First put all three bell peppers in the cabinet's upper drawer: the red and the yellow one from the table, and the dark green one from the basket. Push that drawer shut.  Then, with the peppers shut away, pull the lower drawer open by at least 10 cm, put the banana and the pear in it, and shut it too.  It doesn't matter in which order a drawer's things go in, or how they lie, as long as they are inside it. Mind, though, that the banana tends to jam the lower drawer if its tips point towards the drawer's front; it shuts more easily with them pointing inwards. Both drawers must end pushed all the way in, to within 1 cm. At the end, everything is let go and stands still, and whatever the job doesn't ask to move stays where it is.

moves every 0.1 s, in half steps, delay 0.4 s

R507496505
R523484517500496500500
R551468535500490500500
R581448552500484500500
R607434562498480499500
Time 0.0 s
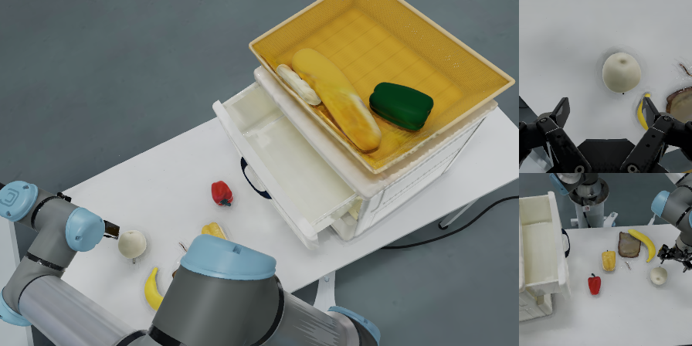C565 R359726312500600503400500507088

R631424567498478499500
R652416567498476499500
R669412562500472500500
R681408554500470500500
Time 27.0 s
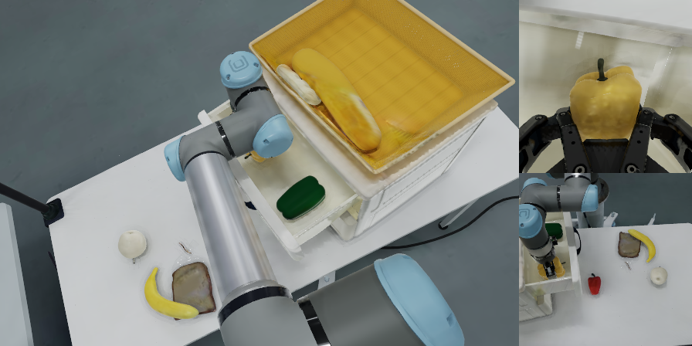C565 R467714362499600501564501423061

R500510500
R500514500
R501514498
R501512498
R501510498
R500510500500500500515
R500508500500500500515
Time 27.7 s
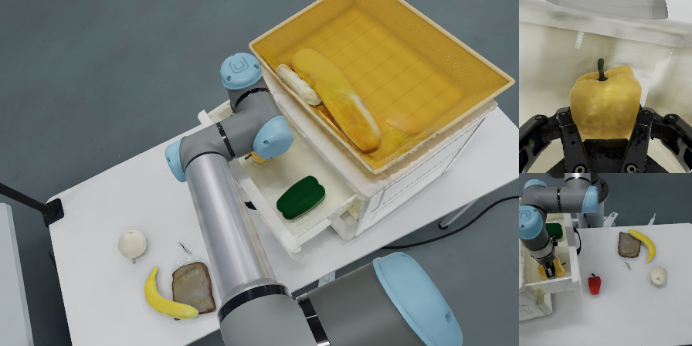C565 R467715362499600501564501423061

R500506500500500500515
R501504498500500500510
R501492498
R501478498
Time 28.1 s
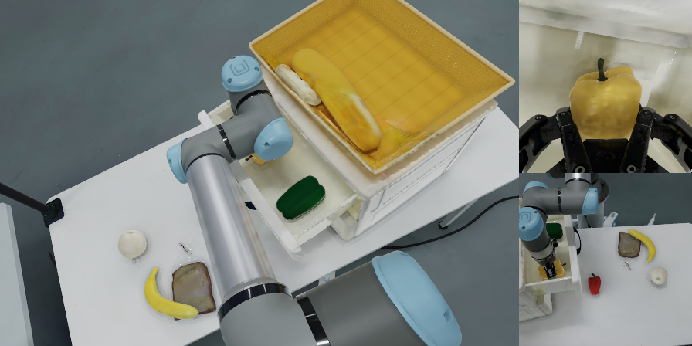C565 R467717363499600501564501423067

R500478500
R500488500
hold
hold
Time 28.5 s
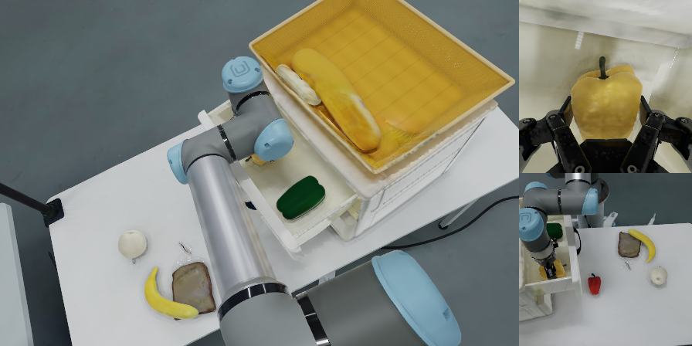C565 R467716362499600500564501423077

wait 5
R498482495501494498500
R490436481500476494500
R485376462502454490500
R483332444501438487500
R492324433501434485500
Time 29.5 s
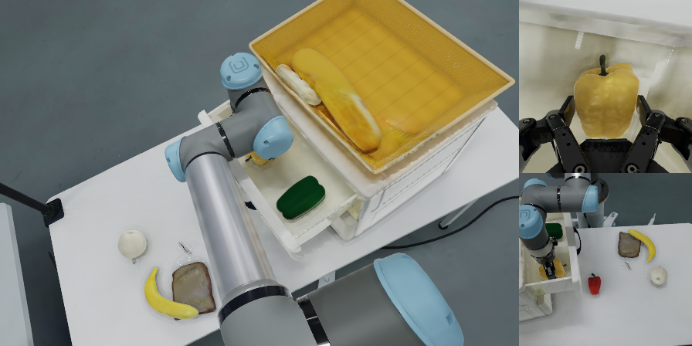C565 R467714362499600501564501423077

R499342431501440487500
R503394448501458492500
R501450475500482496500
R500488496
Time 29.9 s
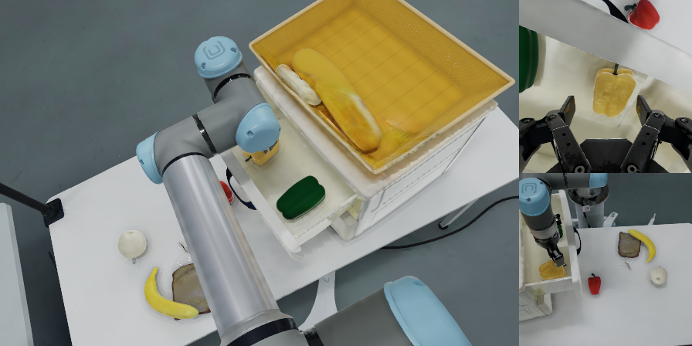C565 R465692355505600501583496445077

hold
hold
hold
R479510494499486497500
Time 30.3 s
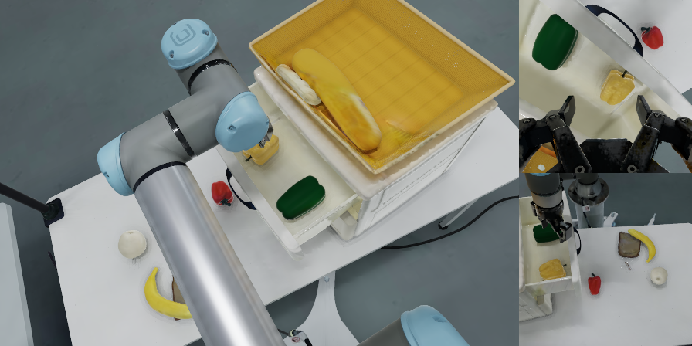C565 R465674346510599503594492466077

R425532473498454489500
R363558443497416480500
R328570417498394471500
R343566412499398474500
R391546433499426480500
